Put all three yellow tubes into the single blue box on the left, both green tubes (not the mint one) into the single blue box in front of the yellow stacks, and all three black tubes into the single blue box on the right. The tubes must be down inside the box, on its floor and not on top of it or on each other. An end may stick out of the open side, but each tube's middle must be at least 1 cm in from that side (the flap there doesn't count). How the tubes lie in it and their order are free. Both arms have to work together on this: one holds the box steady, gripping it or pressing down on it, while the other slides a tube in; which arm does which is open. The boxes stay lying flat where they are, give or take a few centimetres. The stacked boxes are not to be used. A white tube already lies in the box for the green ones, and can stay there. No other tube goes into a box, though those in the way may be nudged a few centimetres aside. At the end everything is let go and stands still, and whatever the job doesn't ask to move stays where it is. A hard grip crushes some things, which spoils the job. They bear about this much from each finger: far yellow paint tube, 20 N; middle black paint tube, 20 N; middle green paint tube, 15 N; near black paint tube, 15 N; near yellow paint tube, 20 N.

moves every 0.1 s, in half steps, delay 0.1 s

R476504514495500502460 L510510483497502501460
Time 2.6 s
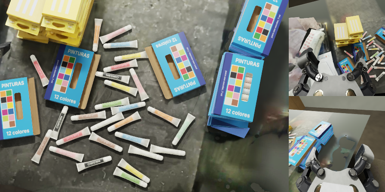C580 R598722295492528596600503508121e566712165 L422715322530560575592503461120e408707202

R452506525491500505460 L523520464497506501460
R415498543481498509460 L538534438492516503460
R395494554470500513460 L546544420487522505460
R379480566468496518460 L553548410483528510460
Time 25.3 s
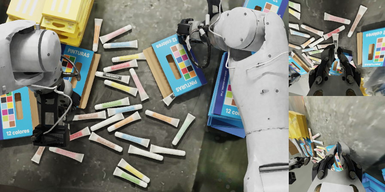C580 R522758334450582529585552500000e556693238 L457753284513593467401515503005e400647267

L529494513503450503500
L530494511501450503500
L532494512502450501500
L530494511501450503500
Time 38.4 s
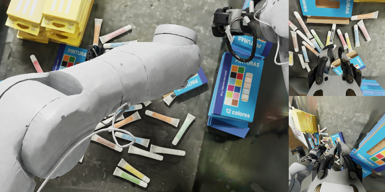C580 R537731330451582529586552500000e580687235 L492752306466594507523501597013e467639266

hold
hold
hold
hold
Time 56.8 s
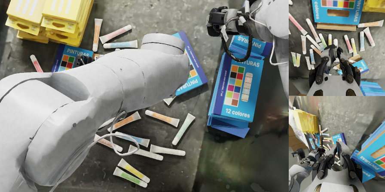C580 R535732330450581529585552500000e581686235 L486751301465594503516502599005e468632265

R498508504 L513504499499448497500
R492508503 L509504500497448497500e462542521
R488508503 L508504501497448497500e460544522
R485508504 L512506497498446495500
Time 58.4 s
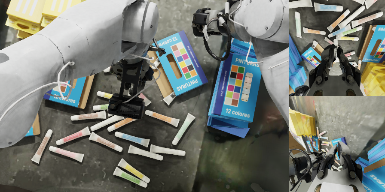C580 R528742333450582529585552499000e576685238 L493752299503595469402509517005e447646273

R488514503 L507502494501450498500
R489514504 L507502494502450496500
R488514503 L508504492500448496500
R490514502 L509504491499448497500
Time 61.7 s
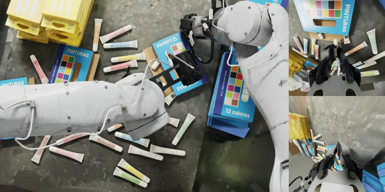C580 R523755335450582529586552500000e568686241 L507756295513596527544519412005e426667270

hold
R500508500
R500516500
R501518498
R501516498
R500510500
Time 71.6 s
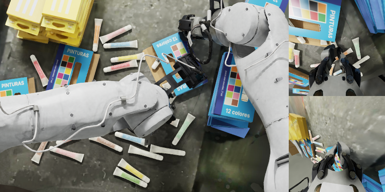C580 R522758336450582529585552500000e565685242 L515761288523596513556498417005e426675266

L508498506
L498490499
L488482492
L486478492
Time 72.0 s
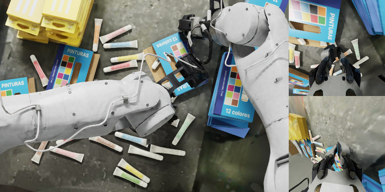C580 R522758336450582529585552500000e565685242 L515761288523596513556498417005e427675266

L490476493
L496484498
L499492502e497506497
L501496503e500508496
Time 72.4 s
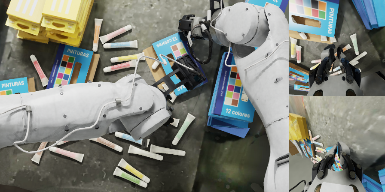C580 R522758336450582529585552500000e565685242 L513757286523596513556498417005e424674266

hold
hold
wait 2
L493502521505496494500
L484502541510492487500
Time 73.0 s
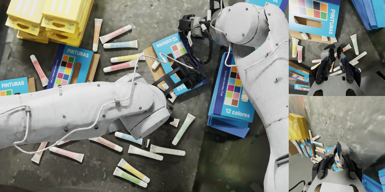C580 R522758336450582529585552500000e565685242 L513757287524596514556498417005e422675266

L476504549512488488500
L477504547512488488500
L480504546515490487500
L477504547515490487500
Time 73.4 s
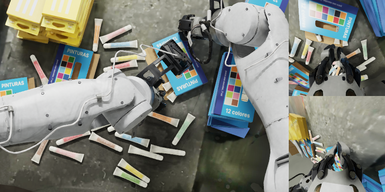C580 R522758336450582529585552500000e565685242 L510757297532591525562500421005e416676263

L478504545513490486500
L477504547515490487500
L484512526508494492500
L493518506
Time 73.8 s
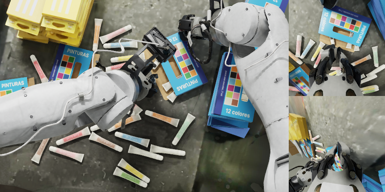C580 R522758336450582529585552500000e565685242 L506758306539585536567501425005e411678261

L499512502
L502508501
L510504507e512512497
L517502512
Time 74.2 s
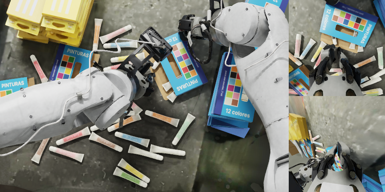C580 R522758336450582529585552500000e565685242 L505760307538585536567501426005e411679260

L518500514
L516500514
L510498511
L506498507
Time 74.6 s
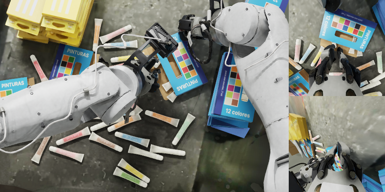C580 R522758336450582529585552500000e565685242 L508761309539585536567501426005e414680260

L495494498
L488490488
L487484490
L489480491
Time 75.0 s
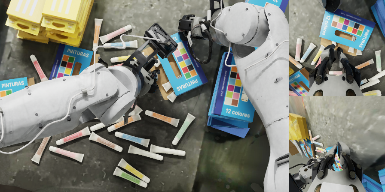C580 R522758336450582529585552500000e565685242 L507759308539585536567501426005e413680260

L495486498
L499492502
L498496504
L498498504
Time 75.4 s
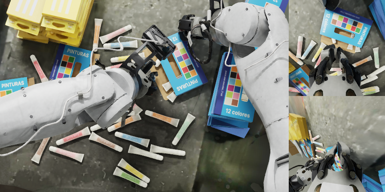C580 R522758336450582529585552500000e565685242 L506758307539585536567501426005e411679260

L498498504
L501498503
L501498503
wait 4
R494490504499496497521 L496486500500500500496
R485476509498490495521 L491474500
R479474502501472487516 L468476499502506501500
R484480493505460483500 L447484496502512501500
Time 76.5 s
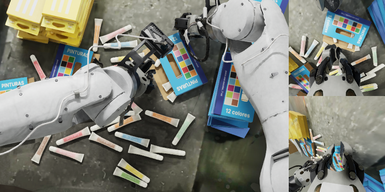C580 R520757336451583525587549505018e562682245 L505754307539585536566501425000e408677260

R481480489508456482500 L425490495500516500500
R479482488509452480500 L417492494501518498500
R477484488511452481500 L410494495503516499500
R477484488514452482500 L411494493503518499500
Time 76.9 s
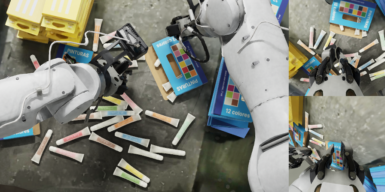C580 R516755332456589514586536537020e557677249 L490752306544584531557501418000e395671256

R479486484515452485500 L411496493502518501500e435478458
R479486484515452485500 L410496495502516501500e443480457
R482490486517452486500 L412500491499516497500
R481492485518452488500 L410502491500518500500
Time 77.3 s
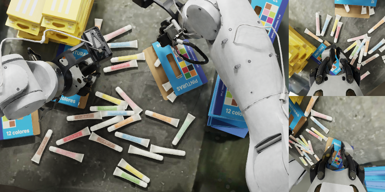C580 R512753329462592509573523564020e556676249 L474750305548584527547502412000e384667249

R481492483519452491500 L408502494502516501500
R479494482519452491500 L409502493500516500500
R481496483521452492500 L407504494500516500500
R479494482520452494500 L408506494500516500500
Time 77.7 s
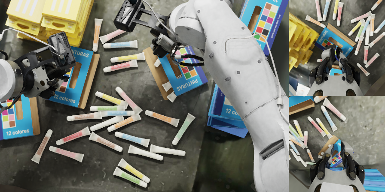C580 R508752325467594509547508588020e559677248 L457750304552583521535501406000e375660243

R482496481521452498500 L417508496500514500500
R479496482521452498500 L424508495500512500500
R486500483518460499500 L437508494500510500500
R485500485516464503500 L445510495499510502500e493504486
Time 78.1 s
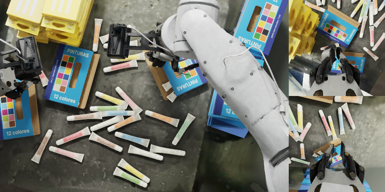C580 R502752321465593512509491599020e565678247 L439750303556582515523502403000e371656238

R492502488513472501500 L459516493497508501500e498508490
R495504491508480501500 L469516495
R496500498504490502500e508484506 L483512495
Re508484508 L494508493
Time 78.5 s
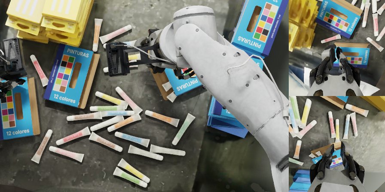C580 R500753318462592512491484598020e568679246 L432752303556582512519502402000e370657236

R506492507 L499506493
R502492505 L499506493
R500494504 L499506493
R500492504 L499506493
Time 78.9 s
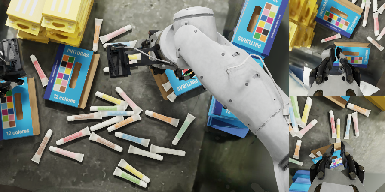C580 R500754318462592512490484598020e568677246 L432752303556582512519502402000e370657236

R501494503 L500504496
hold
hold
hold
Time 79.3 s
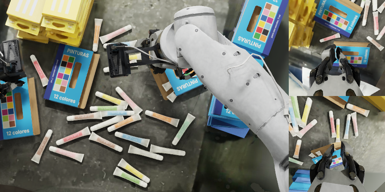C580 R500753318462592512491483598020e568677246 L431753302556582512519501402000e370657236

R493506506 L500506500
R487514510 L498510499
R484524506 L499514497
R486530502e476490509 L501514498
R493530501e483488510 L502510501
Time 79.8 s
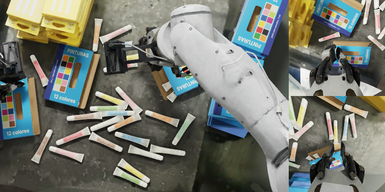C580 R498756320461591512491483598020e565677247 L431755302556582511518501402000e371658237

R501522503 L502508501
R500514504 L502506501
R497512501 L500506500
R498508499
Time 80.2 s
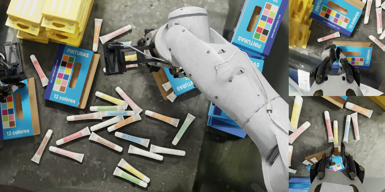C580 R498760320461591512491483598020e562676248 L431756302556582511518501402000e371658237

R501504498e500492504
R500504496e501492503
hold
hold
